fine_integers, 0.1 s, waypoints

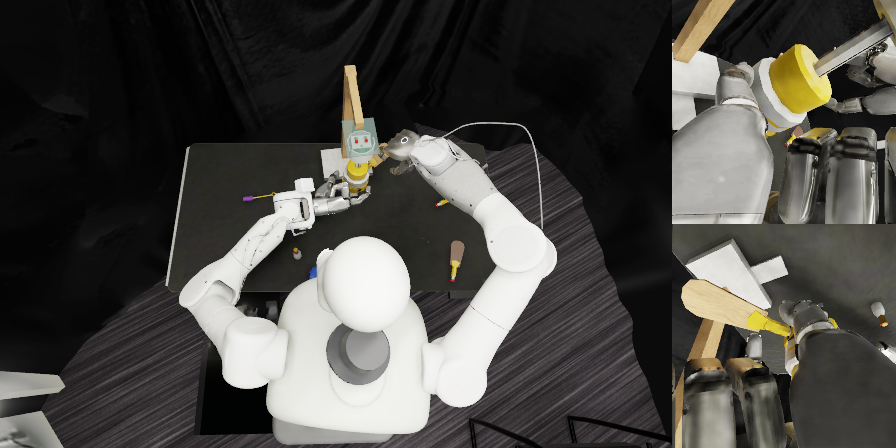R 583 -80 279, 15 7 -99, -79 -60 -16, 33, tips -43 -79 201, -39 -120 200, -17 -80 100, 3 -81 93, 21 -87 83. L 513 33 297, 93 -37 -1, -37 -93 1, 92, tips -49 53 200, -50 161 198, -13 80 100, 8 81 93, 26 87 83. Camera 1 43 1275, 35 2 -94, 9 -100 1
58283,-7991,27896,-26941,13415,-1544,3341,-4287,-7939,20050,-3897,-11951,20013,-1713,-7990,9969,301,-8131,9340,2139,-8680,8276,51318,3252,29652,20208,-3832,19999,9155,-4907,5316,19959,-5003,16119,19823,-1252,7981,10032,758,8113,9345,2556,8704,8251

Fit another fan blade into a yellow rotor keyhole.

58370,-8987,26896,-27018,13274,-1481,3700,-4248,-8023,20025,-3867,-11862,19990,-1712,-7988,9972,301,-8131,9340,2139,-8680,8276,51350,3244,29574,20194,-3753,20071,9375,-4894,5347,19965,-4984,16078,19835,-1252,7981,10032,754,8120,9338,2556,8705,8251
